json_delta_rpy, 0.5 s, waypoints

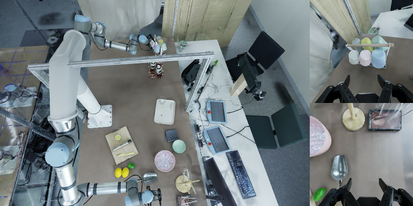R 485 -841 157, 2 -1 -100, 0 -100 1, 87. L 636 862 190, 29 52 -80, 50 -80 -34, 88. Camera 528 -792 1770, 5 45 -89, 99 -10 0

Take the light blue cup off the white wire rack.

{"left": {"position": {"x": 71.5, "y": -49.5, "z": -17.0}, "rotation": {"roll": -1.7, "pitch": -21.6, "yaw": 9.6}}}
